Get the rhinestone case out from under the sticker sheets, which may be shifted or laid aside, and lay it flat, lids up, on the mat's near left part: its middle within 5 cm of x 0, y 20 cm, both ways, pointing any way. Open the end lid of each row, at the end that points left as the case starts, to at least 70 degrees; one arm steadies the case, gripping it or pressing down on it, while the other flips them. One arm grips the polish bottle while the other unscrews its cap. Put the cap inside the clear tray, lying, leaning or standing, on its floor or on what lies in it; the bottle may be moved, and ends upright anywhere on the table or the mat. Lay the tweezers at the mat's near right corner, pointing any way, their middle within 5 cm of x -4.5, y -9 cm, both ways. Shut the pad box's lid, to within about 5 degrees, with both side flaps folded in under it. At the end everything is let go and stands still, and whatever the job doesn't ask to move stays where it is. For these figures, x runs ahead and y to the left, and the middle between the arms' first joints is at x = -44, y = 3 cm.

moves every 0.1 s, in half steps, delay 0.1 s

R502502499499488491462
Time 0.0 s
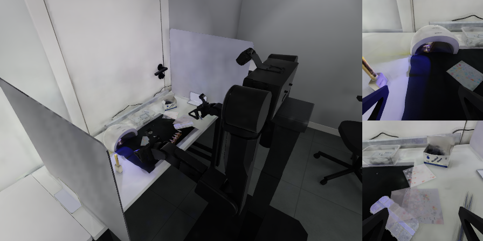C535 R521668522424539552558503581099e625662461 L452665431424536554558501581099e543662352

R503506498499474481462
R510500507502470479476
R506492508503470478500
R497490500502470479500
R498492497500468480500
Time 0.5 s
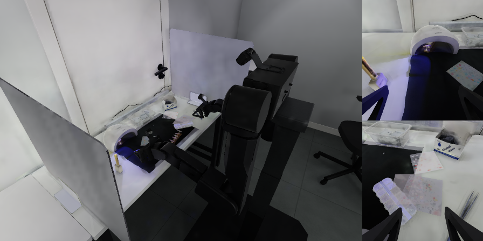C535 R523671521423554534539497592060e630659472 L452665431424536554558501581099e543662352

R500496500500468480500
R504500505502470479500
R505506504501470477500
R507510502500470476500
R505510504500472476500
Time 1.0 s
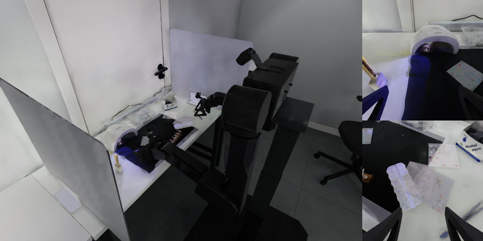C535 R524671518429570510507494600060e631652490 L452665431424536554558501581099e543662352

R504508505500472476500
R505508504500470476500
R506510508500470476500
R506512508500472476500
R506512508500472476500
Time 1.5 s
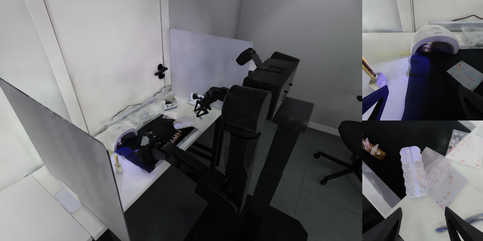C535 R526672517445583491479496598060e628645504 L452665431424536554558501581099e543662352

R508516504500482483500
R510520507500492490500
R513524501500494493500e507484517
R513524501500496493500e507482517
R517520503501496492500
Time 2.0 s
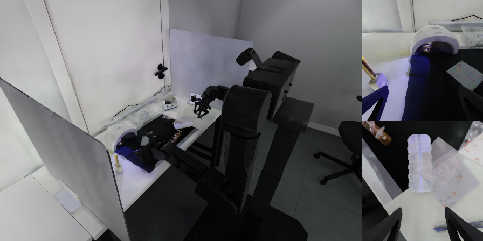C535 R528676517453587486468498595060e625641510 L452665431424536554558501581099e543662352

R511516502498496494500
R510518500498496494500
R508512504
R506506505
R504502505
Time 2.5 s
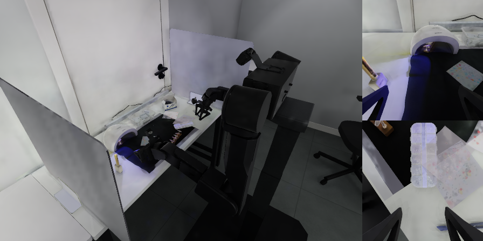C535 R529678517455588484466500594060e626639511 L452665431424536554558501581099e543662352

R504502505
R504502505
R504502505
R501502504
hold
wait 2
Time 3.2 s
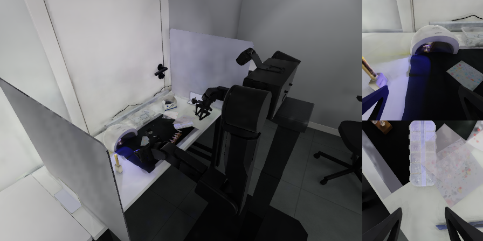C535 R529679517456588484466500594060e626639512 L452665431424536554558501581099e543662352

hold
R502516496
R504534492
R507544492
R508544487
R506542488
R501540484
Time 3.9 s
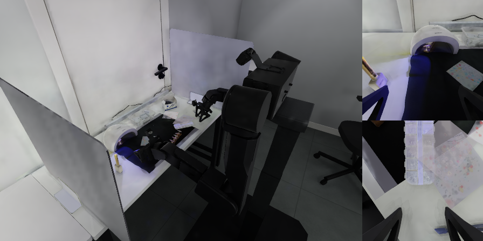C535 R530684519455588486467498594060e626639511 L452665431424536554558501581099e543662352

R500528483
R500518480
R489512481
R477512482
R469510481
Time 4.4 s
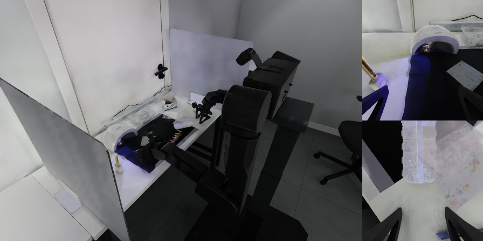C535 R530687518456589485467499594060e626640511 L452665431424536554558501581099e543662352

R462504486
R463500487
R465504483
R470506480
R473504480
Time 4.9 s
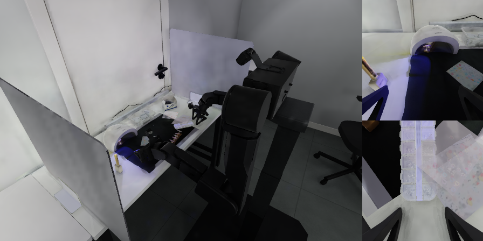C535 R523687517456588485467500594060e620642510 L452665431424536554558501581099e543662352

R475504483
R475504483
R474504482
R477504482
R478502484
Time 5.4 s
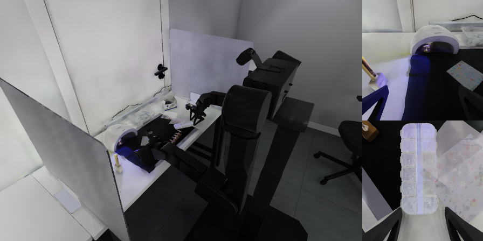C535 R520688515456588484467500594060e617642510 L452665431424536554558501581099e543662352

R485502486
R489502488
R492504489
R492504489
R492504489
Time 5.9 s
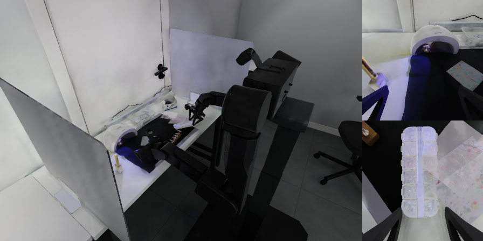C535 R518688515456588485467500594060e615643510 L452665431424536554558501581099e543662352

R492502489
R496502495
hold
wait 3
R498502497500500500495
R495504496500500500495
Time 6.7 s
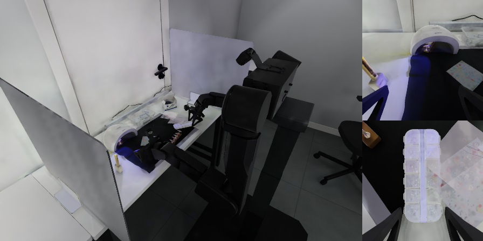C535 R517688514456588484466500594060e614644509 L452665431424536554558501581099e543662352

R495502496500500500491
R499500498500500500491
R498498501501500502491
R498498501501500502491
R501498502500500500495
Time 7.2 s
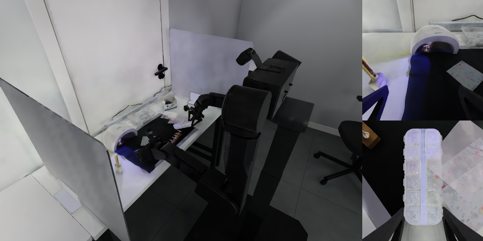C535 R517689513456588485466500594051e614644508 L452665431424536554558501581099e543662352

R500498500500500500495
R500498500500500500495
R500498500498500501506
R518492484 L505504496493512498463
R540490471 L510510493485524493463
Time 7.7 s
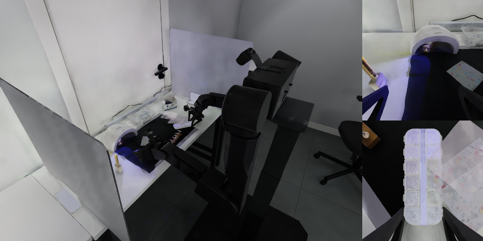C535 R517689513456589485467500594052e615644508 L453666432426537555560500580092e542662351

R544464458 L503510480480526497478
R539444469 L501504482482526499500
R515446497505500506500 L504500492489516498500
R491442494505494506500 L502500493490516500500
R487442485503492500500 L508502497488522497500
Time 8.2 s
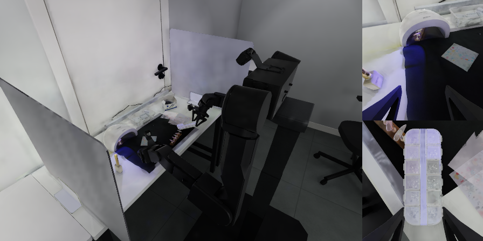C535 R523682504458589483465501594052e620645506 L455669429440548563575506566062e535658341

R478442484502492506500e484476532 L497500490487516499500
R463464470500480507500e467472539 L496498491488516501500
R464492457503466500500 L508506497488524497500
R468498474502476499500 L500504490489518498500
R460502469499478498500 L492506486486514498500
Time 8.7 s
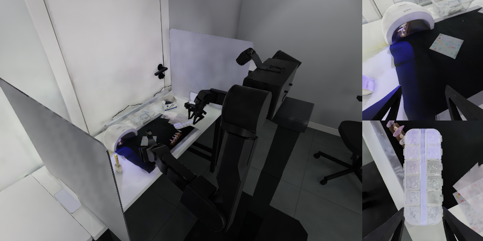C535 R516674497459589479451498587052e612641511 L458670429453556568586509551062e527654335

R453506450496470498500e434478521 L504510492485520496500
R455502456496476498500e438476523 L499508491487516499500
R458502466502476499500 L495508486488516497500
R454506457497472500500 L503512490485522493500
R457506457496476498500 L495510489486516498500
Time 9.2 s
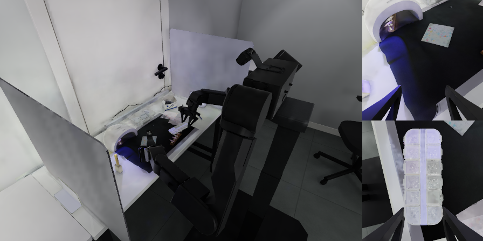C535 R507674488466589470432499573052e598637515 L460672427468565569593510535062e520650330

R453500460497476500500 L495508489486516498500
R455504459499472498500e422472502 L506512491485522496500
R456504463499478498500e430474499 L497508490488516497500
R454502461499474498500 L494508485488514497500
R455508459499472498500 L501512487485520496500
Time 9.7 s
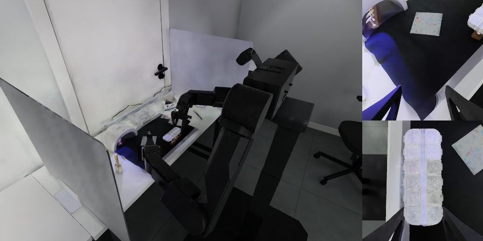C535 R495674477474588461416499554052e580633514 L462673426481572566598510518062e511644328

R459508468502480496500 L497512490486516498500
R454502461500478497500 L493508488486516498500
R453508460500470497500 L503512488485520493500
R456506467500478497500 L495510486486514498500
R457512462499486498500 L494510485486516498500
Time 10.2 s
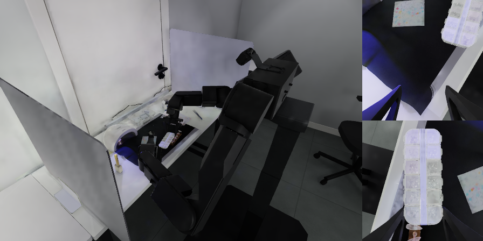C535 R485676466484588456405499532052e562627508 L464676424495580560600507499062e503640328

R464530464500486497500 L502510486485522496500
R472526468499492496500e446468473 L493510488486514498500
R474520467e455470479 L492506489490512497500
R481524481 L499508488489514495500
R486532481 L493508488489510498500
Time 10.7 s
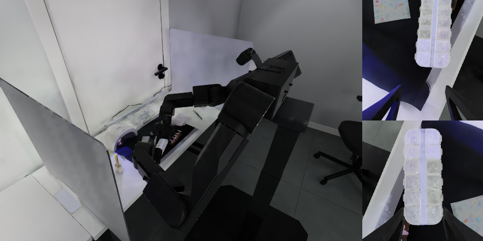C535 R476680458488588454403499524052e549621501 L466677423507585552598502482062e497636330

R488526474 L493506490492508499500
R490518483 L496506491493506498500
R494516495e481482491 L493504490
R496514501e483480497 L491500491
R500514503 L492500493
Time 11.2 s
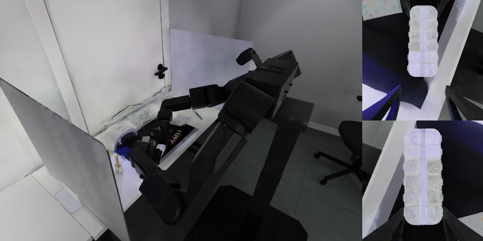C535 R474686453488588455403499524052e544619497 L466679422512587548597500477062e493634331

R497514500 L494500495
R498516497 L494500495
R498512497 L494500495
R499506498 L496500498
R500506500
